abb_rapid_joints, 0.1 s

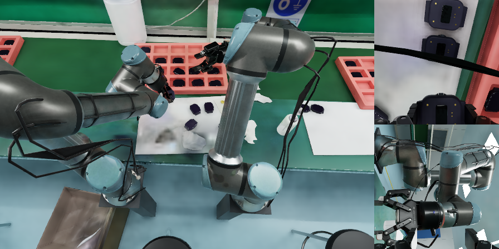R joints 80 -48 77 -18 -45 -97, 475 -22 233, -56 82 13, 7 -10 99, 64. L joints 57 -92 138 -154 -102 45, 406 91 93, 14 -34 -93, 98 19 8, 61. Camera -185 -14 930, 47 2 -88, 4 -100 0
T_ROB_R: MoveAbsJ [79.6,-48.1,76.8,-18.4,-45.2,-96.9], vmax, fine, tool0;
T_ROB_R: g_MoveTo 64.4;
T_ROB_L: MoveAbsJ [57.1,-91.9,138.0,-154.0,-102.2,45.4], vmax, fine, tool0;
T_ROB_L: g_MoveTo 61.0;

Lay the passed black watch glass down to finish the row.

T_ROB_R: g_MoveTo 64.3;
T_ROB_L: MoveAbsJ [53.5,-89.3,134.2,-144.4,-96.0,46.4], vmax, fine, tool0;
T_ROB_L: g_MoveTo 21.3;
